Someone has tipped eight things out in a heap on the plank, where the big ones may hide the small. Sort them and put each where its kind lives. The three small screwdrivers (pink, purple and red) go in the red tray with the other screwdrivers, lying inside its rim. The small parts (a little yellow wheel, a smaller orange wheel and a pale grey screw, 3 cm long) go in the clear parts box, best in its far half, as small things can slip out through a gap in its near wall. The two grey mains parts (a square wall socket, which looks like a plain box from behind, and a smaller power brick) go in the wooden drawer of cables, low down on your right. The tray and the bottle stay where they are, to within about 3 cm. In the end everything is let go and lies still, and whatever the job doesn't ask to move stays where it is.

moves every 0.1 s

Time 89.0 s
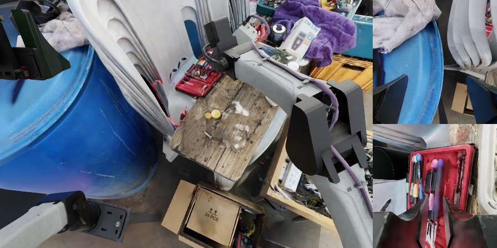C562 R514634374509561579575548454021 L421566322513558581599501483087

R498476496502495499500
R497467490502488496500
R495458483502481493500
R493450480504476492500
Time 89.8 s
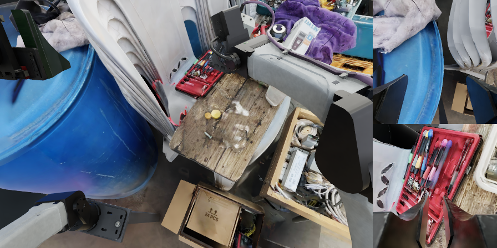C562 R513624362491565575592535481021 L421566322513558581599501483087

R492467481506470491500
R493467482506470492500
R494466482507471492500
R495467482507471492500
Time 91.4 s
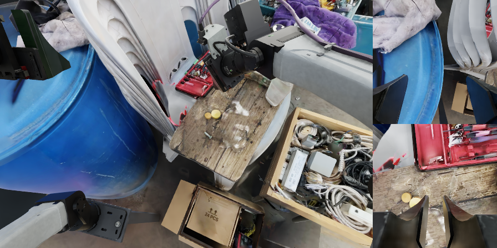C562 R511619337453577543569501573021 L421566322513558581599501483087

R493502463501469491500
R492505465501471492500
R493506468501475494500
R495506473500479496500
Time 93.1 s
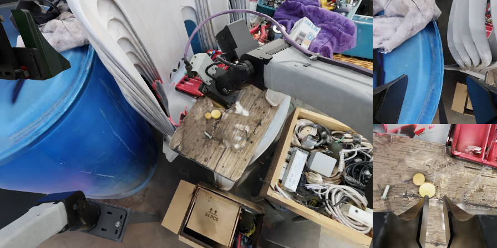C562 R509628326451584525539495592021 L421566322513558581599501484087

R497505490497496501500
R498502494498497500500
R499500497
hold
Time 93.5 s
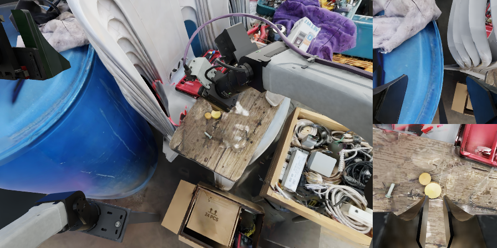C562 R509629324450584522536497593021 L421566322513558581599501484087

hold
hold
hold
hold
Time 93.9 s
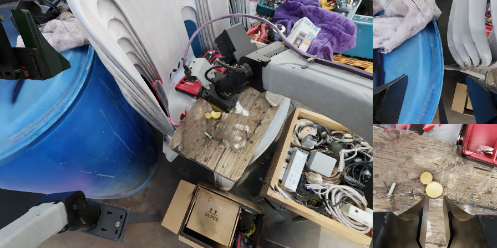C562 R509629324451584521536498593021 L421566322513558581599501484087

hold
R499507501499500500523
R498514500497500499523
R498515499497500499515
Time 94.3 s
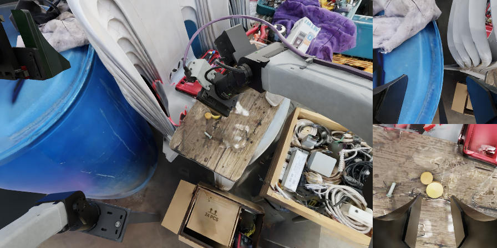C562 R509630323451585520536499593043 L421566322513558581599501484087

R498518500497500499500
R498515501497500499500
R499514502
R499513502
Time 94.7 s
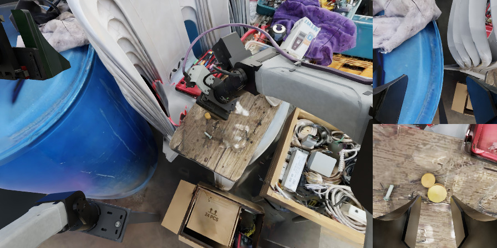C562 R509635323453586517535501593043 L421566322513558581599501484087

R499509502499500500500
R498508503
R498510503499500500500
R498512503498500500500
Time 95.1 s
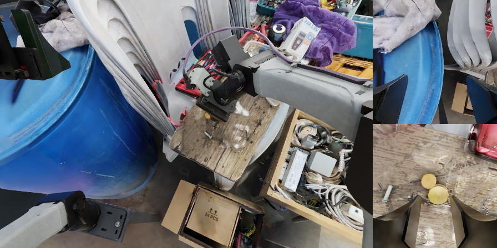C562 R509638322453587515535503593043 L421566322513558581599501484087

R498510504
R498505504
R498502504
R498500504
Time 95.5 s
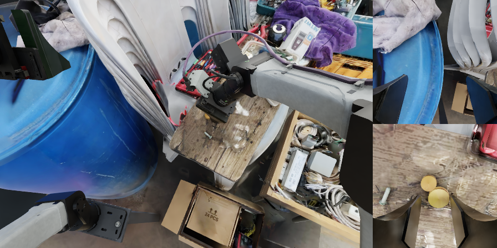C562 R509639322453587514535504593043 L421566322513558581599501484087

R498500504
R499500504
R499501503
R500501502
R500501502
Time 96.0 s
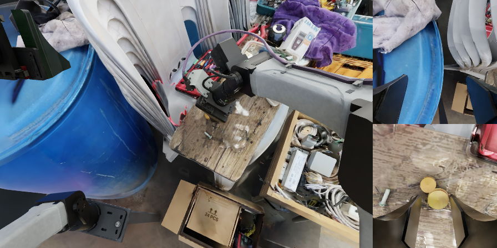C562 R509639323453587514535504594043 L421566322513558581599501484087

R500500502
R500499502
R500499502
R499499502
R499499502
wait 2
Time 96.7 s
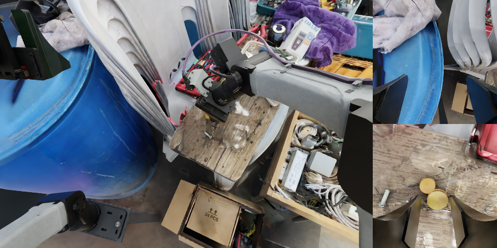C562 R508639323453587514535504594043 L421566322513558581599501484087

hold
R500500500500501500460
R500500500500501500460
R500500500500501500471
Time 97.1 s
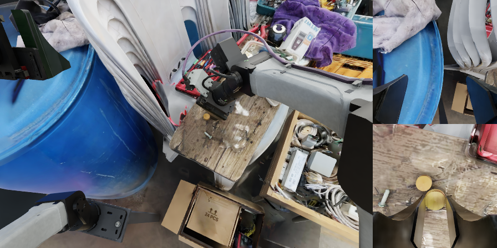C562 R508639323453587514535504594029 L421566322513558581599501484087

R500500500500500500471
R501500500500500500471
R500501500
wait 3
R502490502502501501490
R503480504504502501490
R509467512505507503490
R514454521507512504490
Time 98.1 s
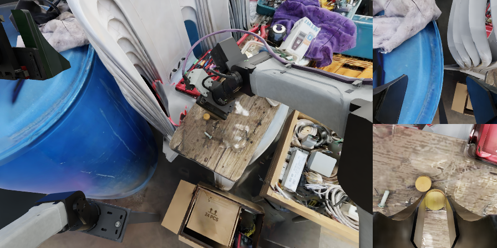C562 R508639324453587515536504593029 L421566322513558581599501484087

R522443533509519506490
R527435542511524507490
R529436543512527506490
R529443541512528506490
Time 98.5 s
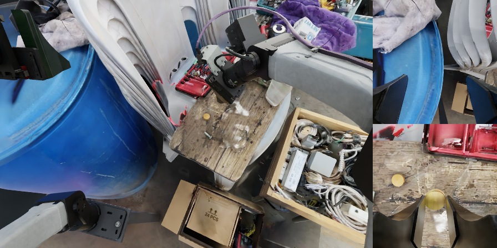C562 R515629334452583529554502584029 L421566322513558581599501484087

R520455529509521504490
R521458531510522504490
R523455536511524505490
R528455542512527505490
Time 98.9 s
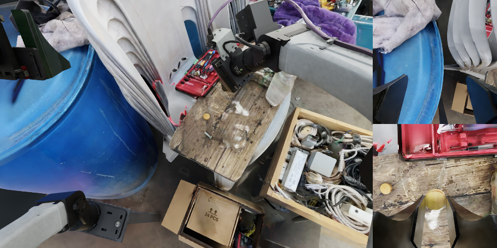C562 R519623342455580540569502572029 L421566322513558581599501484087

R532455546513529506490
R534461548513530506490
R534469547512530505490
R526478536509523503490
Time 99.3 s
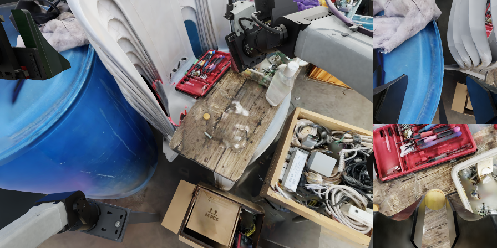C562 R527614354463573558584501554029 L421566322513558581599501484087

R527488537508522503490
R530497538507523503490
R529498536507522503490
R533500539507521502490
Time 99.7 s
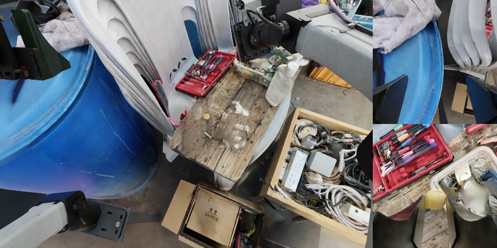C562 R533616362471570565592503539029 L421566322513558581599501484087

R533499540508520502490
R531498540508518502490
R529503534507515501490
R526504528506512500490
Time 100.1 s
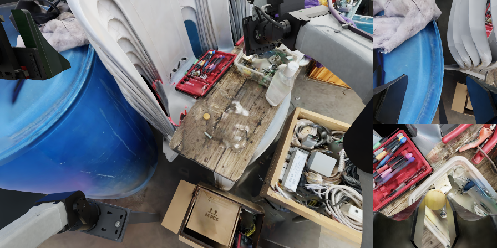C562 R539619372477567571596504527029 L421566322513558581599501484087

R522503524505510499490
R519501522505508499490
R515496518505507499490
R514498513504506499490
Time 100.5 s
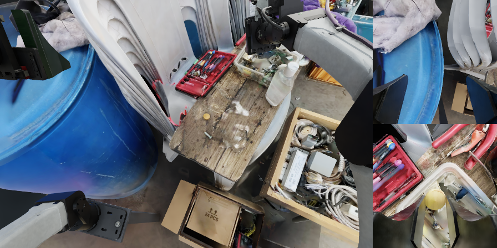C562 R542622376479566572597504524029 L421566322513558581599501484087

R513499511503506499490
R512500511503506498490
R512502511503506498490
R513503510503506498490
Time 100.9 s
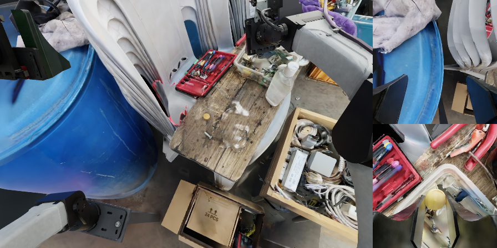C562 R542624377480567572597504524029 L421566322513558581599501484087

R513502510503506498490
R513499510503506498490
R513496509504506498490
R512494509504506499490
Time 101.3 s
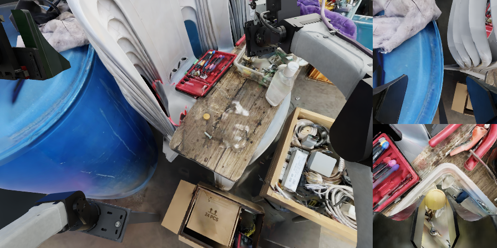C562 R542626377480567571597504523029 L421566322513558581599501484087

R512493508504505499490
R512493508504505498490
R512493508504505498490
R510494507503505499490
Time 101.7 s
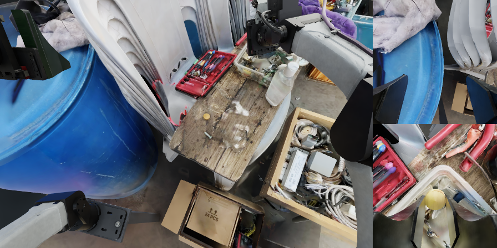C562 R544626378482566573598503521029 L421566322513558581599501484087

R507495505502504499490
R503496503
R500497502
hold
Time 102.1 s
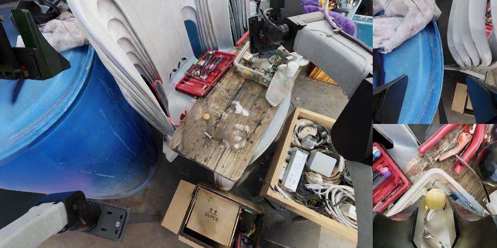C562 R546624379485565574598502518029 L421566322513558581599501484087

R498501500
R498501499
R498501499
R498502499
R498502499
R498502499
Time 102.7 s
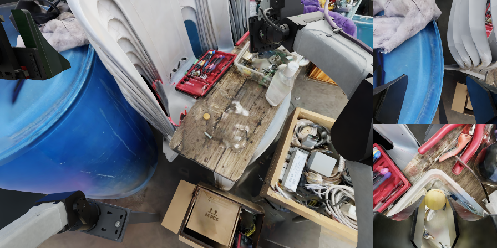C562 R546624379485565575598502518029 L421566322513558581599501484087

R498502499
R499501499
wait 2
R500501499500499500514
R500501499500499500512
R499501499500499500511
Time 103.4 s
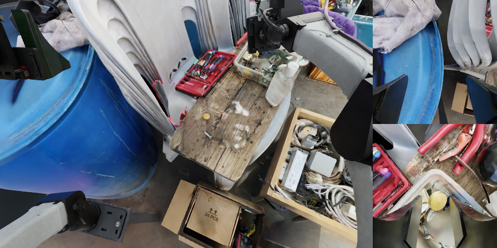C562 R546625380485565575598502518040 L421566322513558581599501484087

R499501499
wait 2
R499501499
hold
R497489495500498500500
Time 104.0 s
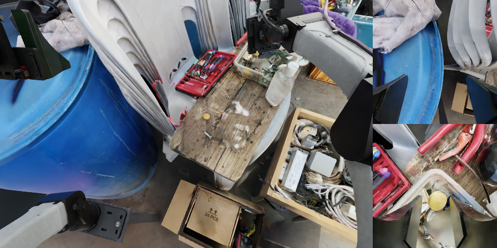C562 R546625379485565574598502518040 L421566322513558581599501484087

R494477491501497500500
R484465479501492499500
R476453467500486497500
R468443461501482497500
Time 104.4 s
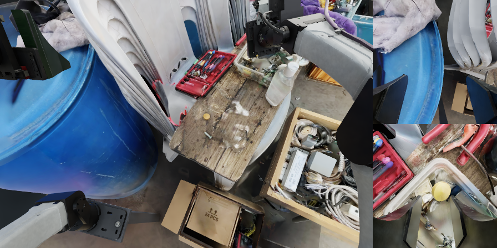C562 R544623374483567572597501523040 L421566322513558581599501484087

R463445459500479496500
R466456459499479496500
R469471457497479495500
R471480454495478494500
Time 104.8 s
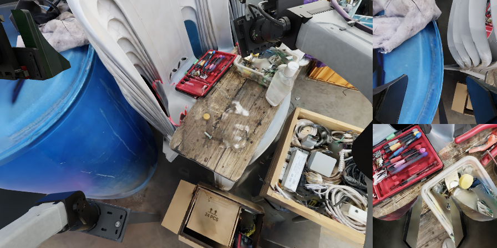C562 R533613365472568568591497541040 L421566322513558581599501484087

R474482458495480495500
R471481459496479495500
R470481457497478496500
R474482461497480496500
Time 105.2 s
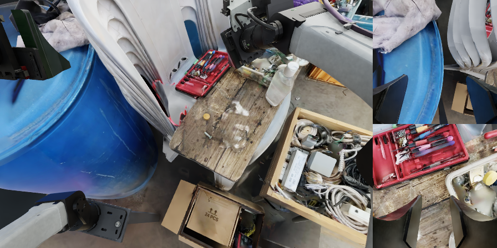C562 R524614355463573558582495557040 L421566322513558581599501484087

R473485459497479496500
R473487458497478496500
R477489460497480496500
R475491458497480496500
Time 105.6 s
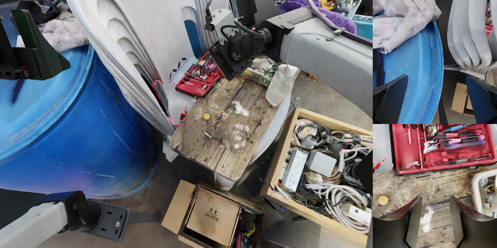C562 R516615346457576548570494571040 L421566322513558581599501484087

R475493457497479496500
R477494458497480496500
R477497457497480497500
R478500457497481497500
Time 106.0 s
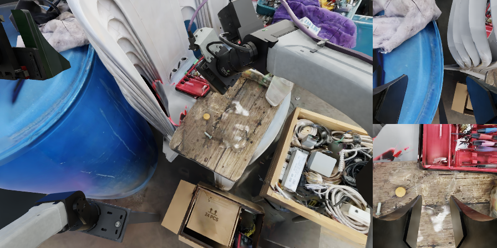C562 R509620336453580537556494583040 L421566322513558581599501484087

R480501459497482497500
R482501466498484498500
R486499472499487499500
R490498477499490500500
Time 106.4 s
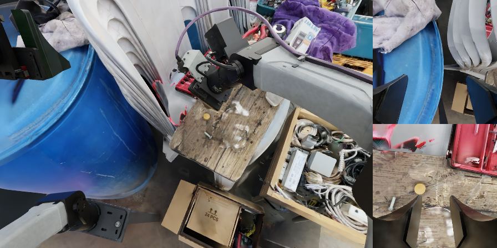C562 R504626327452584527544496590040 L421566322513558581599501484087

R491495482500492501500
R491488488501493502500
R492488491502494502500
R494489493501495502500
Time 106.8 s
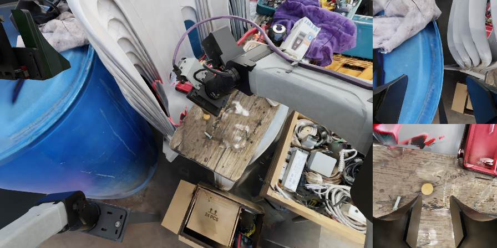C562 R503629324452584524540496591040 L421566322513558581599501484087

R495492493500496502500
R495494492500496502500
R494497492499496501500
R494499491499496501500
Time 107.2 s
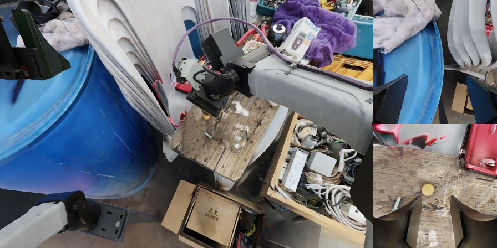C562 R503629324452584524540496592040 L421566322513558581599501484087

R494497492499496501500
R496497493499496501500
R497497493498497501500
R497497493498497501500
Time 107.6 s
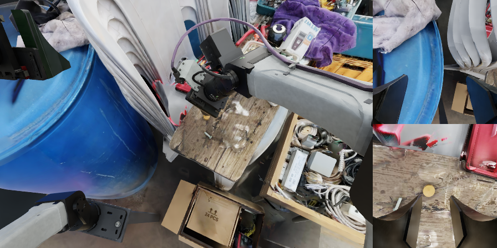C562 R502629324452584524539496592040 L421566322513558581599501484087

R497497493498497501500
R497497493498497501500
R498497493498497501500
R499498494
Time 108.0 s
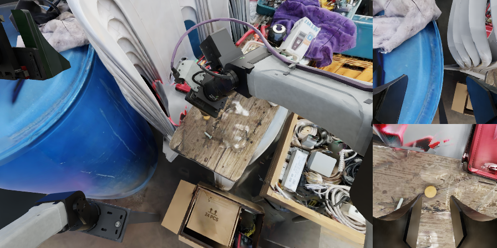C562 R501629323450584523537497593040 L421566322513558581599501484087

R500498495
R501498496
R501498497
R501498498
